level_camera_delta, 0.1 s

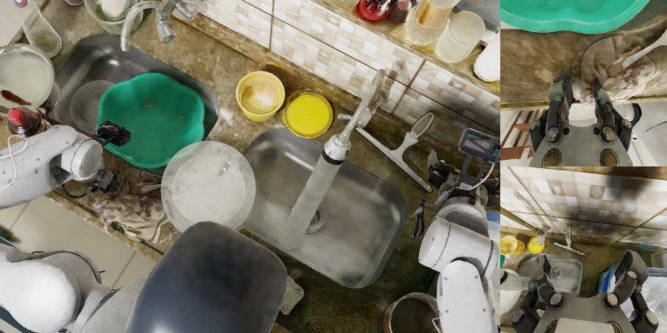R 392 1087 316, 31 59 75, 93 -1 -37, 121. L -326 1397 352, 9 100 -4, 89 -9 -45, 32. Camera 1416, 0 96 28, 100 0 0

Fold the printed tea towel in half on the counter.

L500505500500500500499
